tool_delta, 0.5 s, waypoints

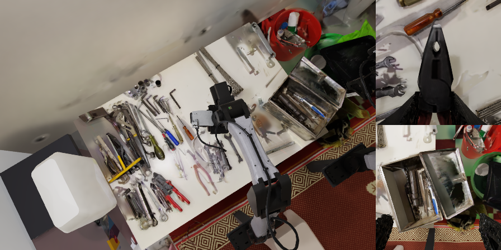R 535 726 289, -24 90 36, 84 1 53, 94. L 88 929 188, -22 98 4, -7 -6 100, 33. Camera 1032, 0 98 19, 100 0 0

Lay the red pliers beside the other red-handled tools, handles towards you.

R500500500500500500501 L604361507486502597467
